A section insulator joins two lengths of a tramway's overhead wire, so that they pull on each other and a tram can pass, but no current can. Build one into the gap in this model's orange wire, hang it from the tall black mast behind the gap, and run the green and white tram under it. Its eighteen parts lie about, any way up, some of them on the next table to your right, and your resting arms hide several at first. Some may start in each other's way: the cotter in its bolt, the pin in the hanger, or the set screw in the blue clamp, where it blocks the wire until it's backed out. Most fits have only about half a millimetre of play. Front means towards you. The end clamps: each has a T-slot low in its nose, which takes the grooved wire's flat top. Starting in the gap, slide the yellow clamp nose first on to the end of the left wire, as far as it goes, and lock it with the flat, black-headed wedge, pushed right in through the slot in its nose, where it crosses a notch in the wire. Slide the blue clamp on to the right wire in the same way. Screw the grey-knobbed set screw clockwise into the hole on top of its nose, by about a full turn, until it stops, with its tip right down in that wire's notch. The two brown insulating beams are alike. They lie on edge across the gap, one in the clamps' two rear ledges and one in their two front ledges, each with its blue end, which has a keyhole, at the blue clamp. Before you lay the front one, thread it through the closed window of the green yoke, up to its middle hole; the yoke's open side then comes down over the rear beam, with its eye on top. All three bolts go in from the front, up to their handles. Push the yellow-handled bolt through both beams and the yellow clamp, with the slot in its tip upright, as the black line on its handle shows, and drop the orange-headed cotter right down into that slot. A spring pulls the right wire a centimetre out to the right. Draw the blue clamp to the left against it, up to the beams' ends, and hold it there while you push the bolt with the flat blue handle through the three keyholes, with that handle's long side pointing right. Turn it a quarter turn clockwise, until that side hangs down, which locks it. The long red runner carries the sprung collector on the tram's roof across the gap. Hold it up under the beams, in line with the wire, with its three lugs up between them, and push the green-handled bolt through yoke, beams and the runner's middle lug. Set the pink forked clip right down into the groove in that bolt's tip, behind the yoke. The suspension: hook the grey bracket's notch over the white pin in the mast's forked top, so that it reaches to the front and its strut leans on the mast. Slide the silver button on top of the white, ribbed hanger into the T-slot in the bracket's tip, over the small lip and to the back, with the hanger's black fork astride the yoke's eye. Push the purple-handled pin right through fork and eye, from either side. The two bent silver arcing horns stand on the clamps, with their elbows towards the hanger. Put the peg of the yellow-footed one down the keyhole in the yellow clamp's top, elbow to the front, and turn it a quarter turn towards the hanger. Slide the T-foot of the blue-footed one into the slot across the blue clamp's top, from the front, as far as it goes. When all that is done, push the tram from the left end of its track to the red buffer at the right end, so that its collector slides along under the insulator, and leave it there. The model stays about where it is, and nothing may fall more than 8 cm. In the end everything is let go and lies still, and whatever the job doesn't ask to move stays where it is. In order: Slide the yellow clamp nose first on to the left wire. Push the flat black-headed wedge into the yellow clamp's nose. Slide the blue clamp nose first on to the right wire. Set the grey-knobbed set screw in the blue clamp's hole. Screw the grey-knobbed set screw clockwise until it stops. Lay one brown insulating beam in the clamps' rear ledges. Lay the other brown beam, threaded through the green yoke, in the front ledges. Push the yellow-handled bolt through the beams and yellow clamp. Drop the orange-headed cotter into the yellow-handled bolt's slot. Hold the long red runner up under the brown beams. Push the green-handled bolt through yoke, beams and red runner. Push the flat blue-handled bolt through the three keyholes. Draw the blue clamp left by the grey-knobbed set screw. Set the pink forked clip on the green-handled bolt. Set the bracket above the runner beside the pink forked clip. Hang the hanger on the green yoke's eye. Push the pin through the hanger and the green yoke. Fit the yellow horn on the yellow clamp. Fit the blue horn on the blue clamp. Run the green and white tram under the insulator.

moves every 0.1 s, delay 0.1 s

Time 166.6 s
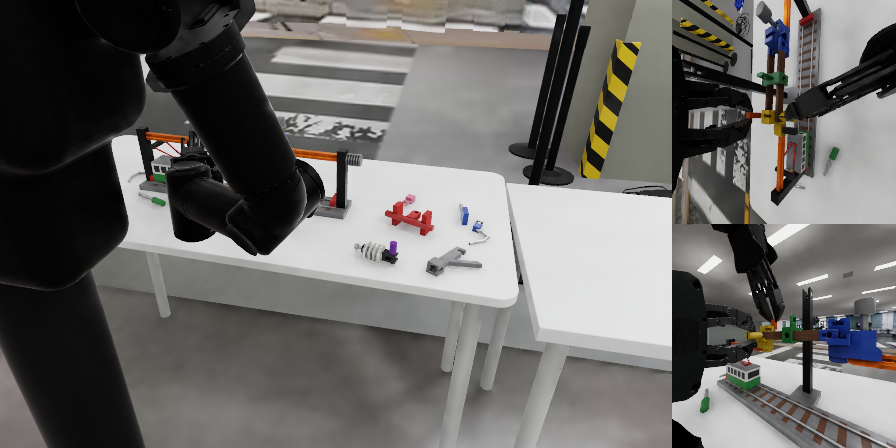C531 R420595518479500598499600499016e480574387 L426584536512587548403499526011e347509465

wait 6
L500503501
L500506501
L500505500
L500504500
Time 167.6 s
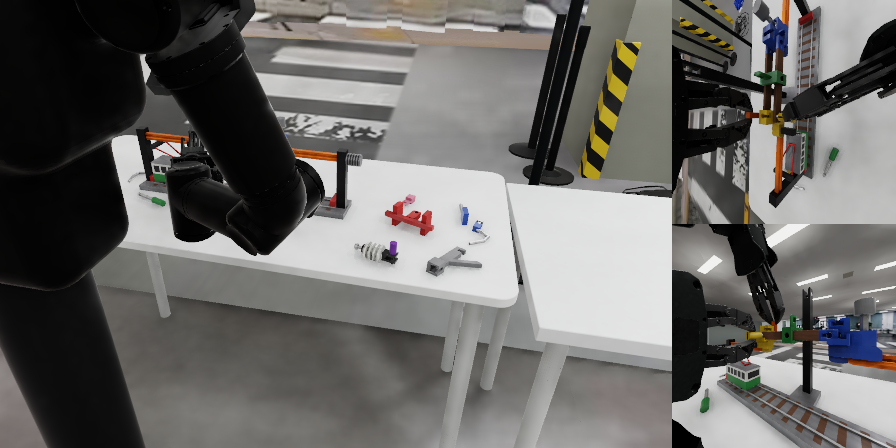C531 R420595518479500598499600499016e480574387 L426586536512587548403499526011e348510465

L500505501
L500504500
hold
hold
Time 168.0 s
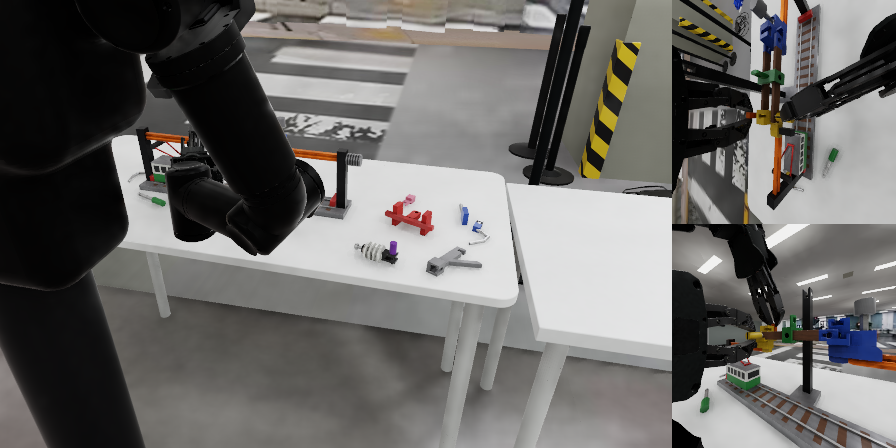C531 R420595518479500598499600499016e480574387 L426587536512587548403499526011e348510465

hold
L500500500499500500514
L500500500499500500510
L500500500500500500507
hold
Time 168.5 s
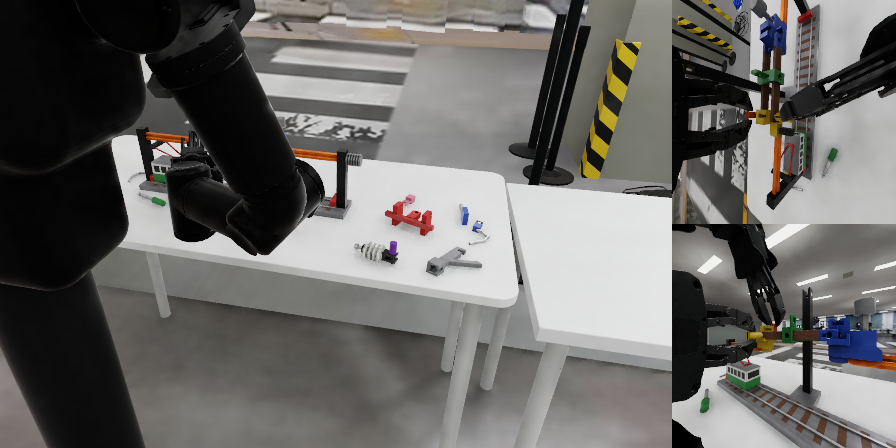C531 R420595518479500598499600499016e480574387 L426587536512587548403499526019e348510465

hold
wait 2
L498494497
L498489494
R501501501499500500514 L500482493
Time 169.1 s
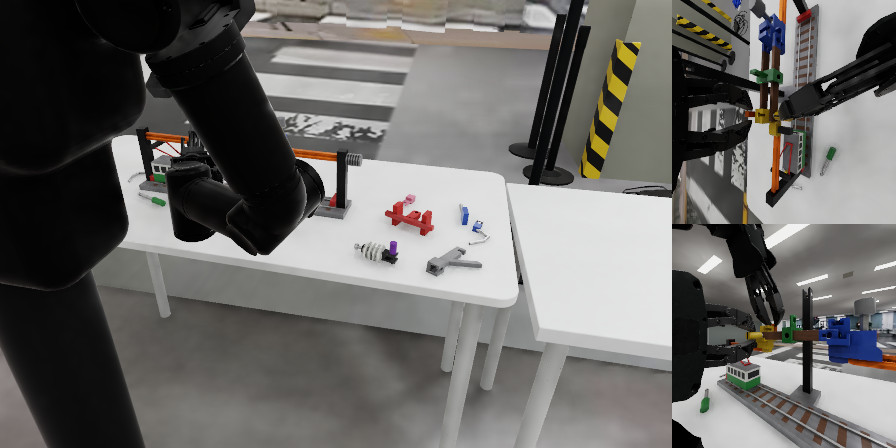C531 R420595518479500598499600499016e480574387 L425586534511587548403498526019e346509465

R501501501499500500510 L501479491
R502501494500500500507 L500481493
R503499487 L501485494
R503500484 L502491497
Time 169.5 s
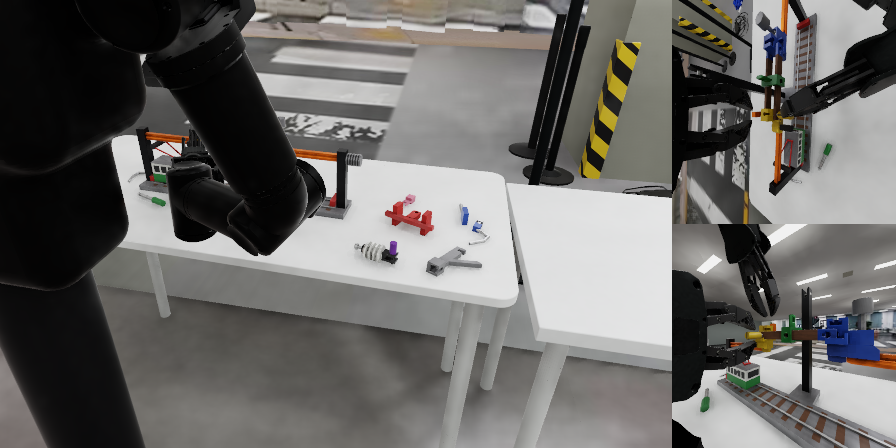C531 R421595517479501598499600499024e481574386 L424580531511587548403498526019e343508465

R501500485 L502495499
R500501488 L502497500
R500501490 L502497501
R500500493 L501497501
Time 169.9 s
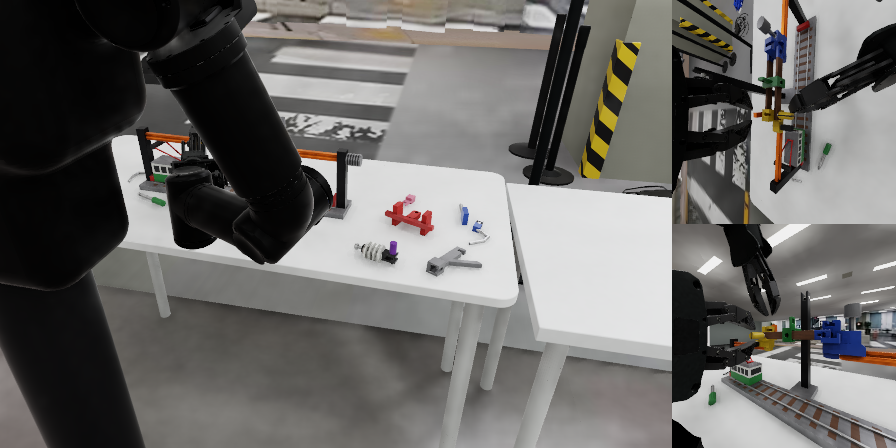C531 R422595512479500598498600499024e484574382 L424579531512587548403499526019e343507465

R500500493 L502497501
R500500492e506499498 L501498500
R500501490e506499498
R499499493
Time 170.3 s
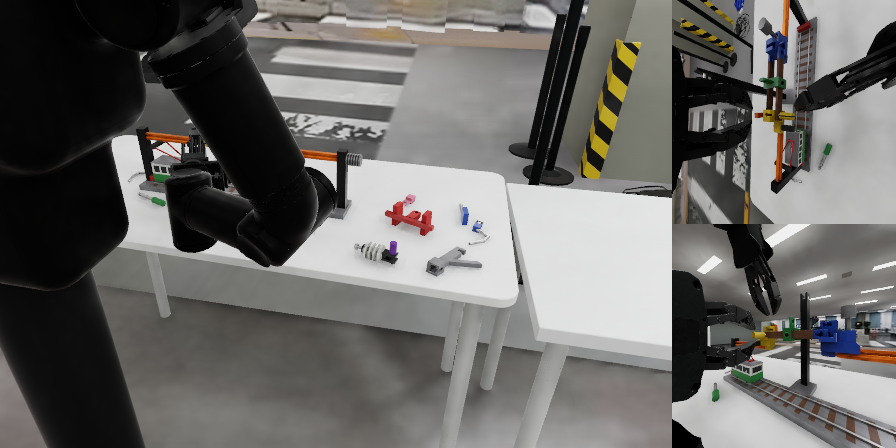C531 R423595510479501598499600499024e485574381 L425578531512587548403499526019e343507465

R499498497
R499500498
R499501498
R499500498
hold
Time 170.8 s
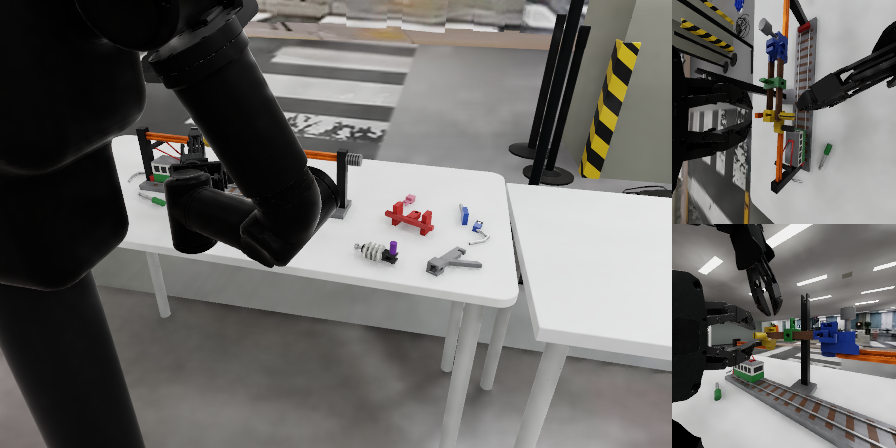C531 R422595509479501598499600499024e486574381 L425578531512587548403499526019e343507465

hold
hold
hold
R511502497497500497500 L491502497499497499513
R522504495494499495500 L481503494499494499513
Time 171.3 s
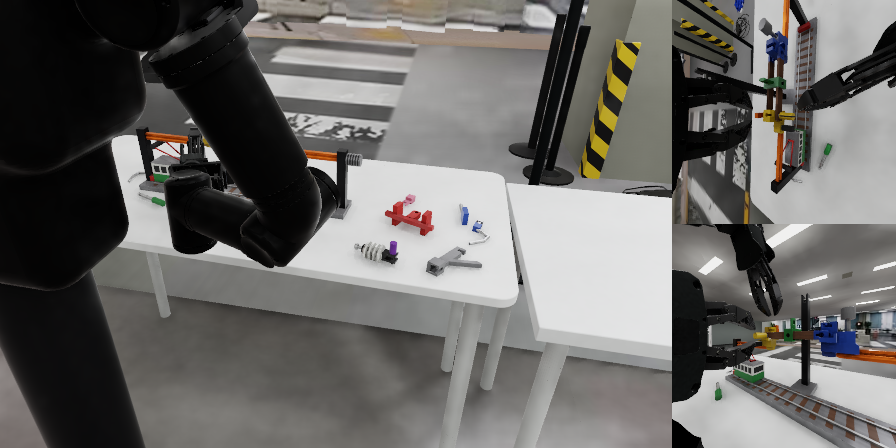C531 R423595508479503598500600497024e490572380 L424578531512587548403500524021e340508464

R539506492490497491500 L466509488497488499510
R550506489487495489500 L459514482496483499505
R563503488486495486500 L451522478495477498500
R566503487485494485500 L450528474494474497500
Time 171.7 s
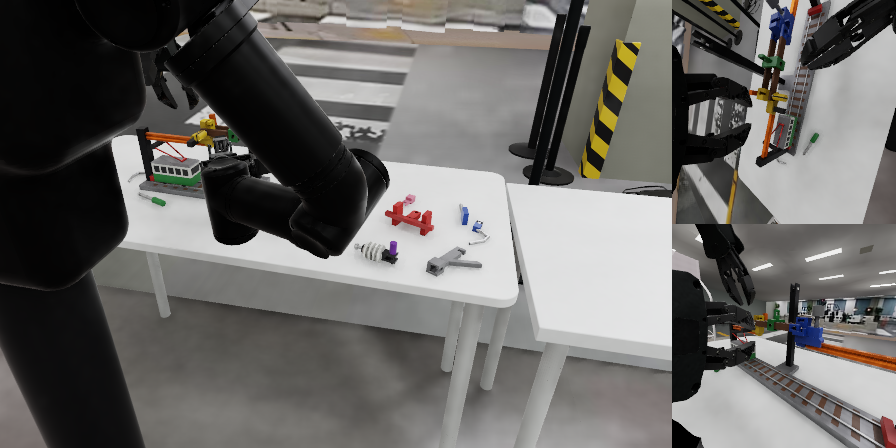C531 R443601503475526593517596478024e507563376 L406582526501589546400502498031e329512461

R568503487484494485500e548456486 L454537473493471497500
R569504487484495484500e540456487 L462541474493469497500
R570505487484495484500 L474548476492468497500
R571505487484494484500 L483552479492468497500
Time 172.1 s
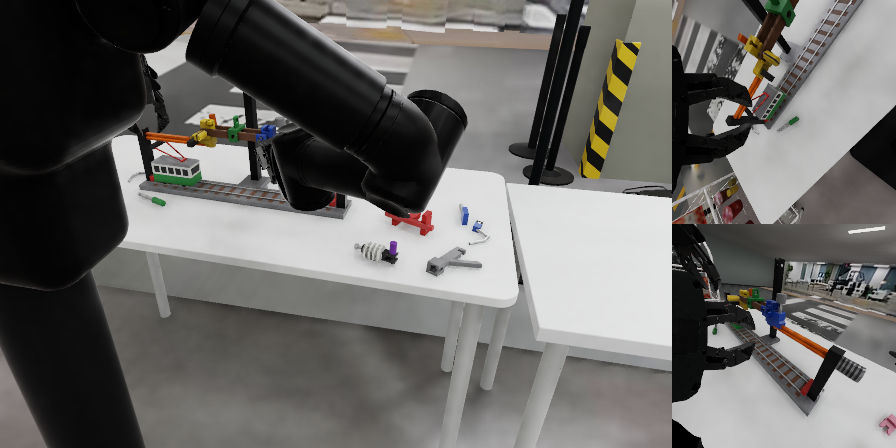C531 R471606495476555580540581457024e525545371 L389597517486593535412504453031e324523458

R572504488484494484500 L496554483493470497500
R574506488484495484500 L503554486493471498500
R573506488484495484500 L509547490495476498500e537522501
R574506489484496484500 L511540493496481499500e535517500
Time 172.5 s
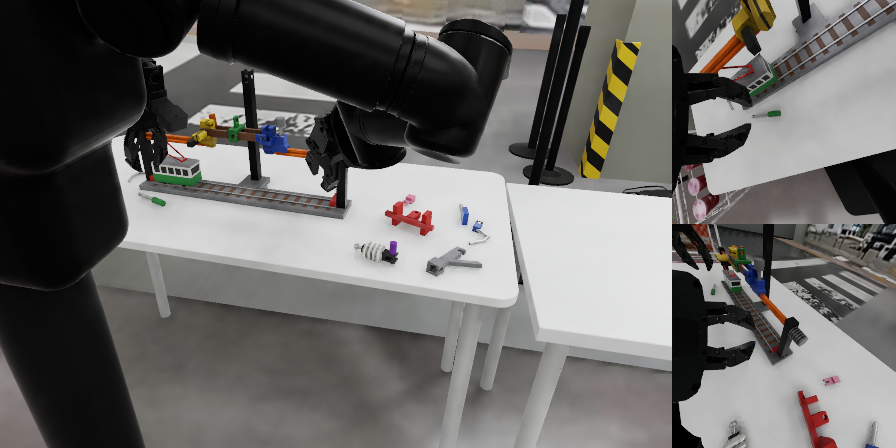C531 R499610488485578561561556444024e532532372 L390617511480596518438502421031e334533457

R574506489484496484500e500496514 L508527498498488500500
R573507488483495484500e497501520 L507520498498493500500
R569506489484496486500 L503510500499496500500
R567504491485496486500 L501504499
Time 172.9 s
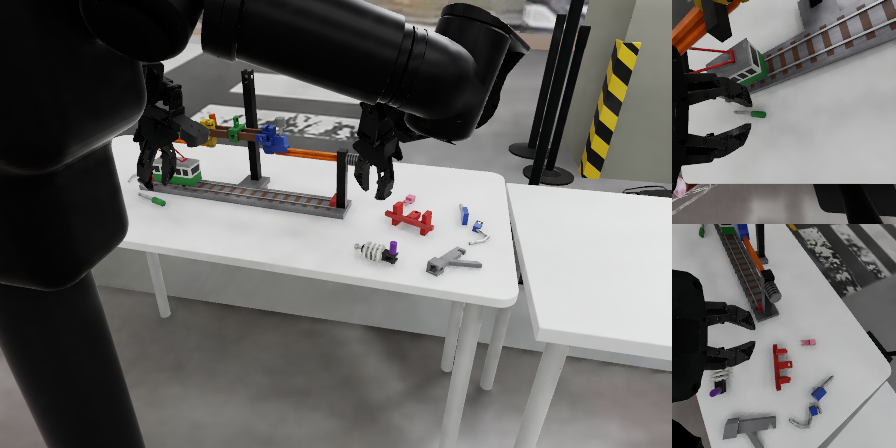C531 R529615481501592538575525439024e532529379 L393625511478597513448500414031e343538457

R556505491487497488500 L499502500
R546504493490498491500 L500502499
R532503495493498493500 L500502499
R521501497495499495500 L500502499
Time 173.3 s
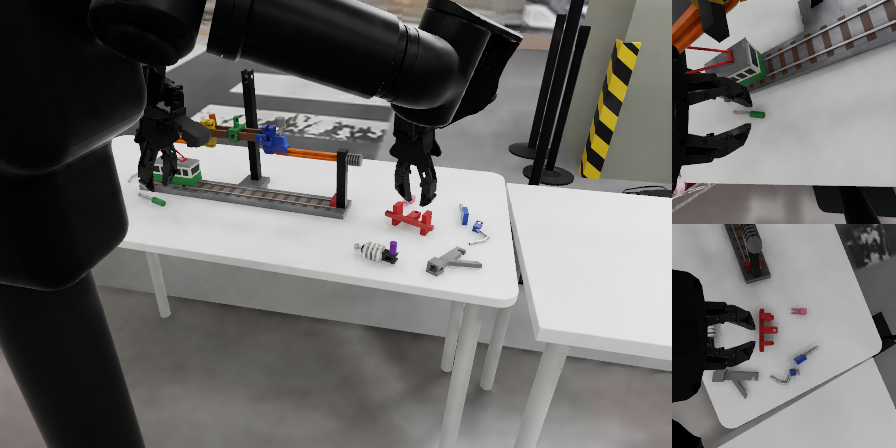C531 R548617476514596523580503440024e530528389 L393625511478597513449500414031e344538457

R509500500497499498500
R502499502
R499499502
hold
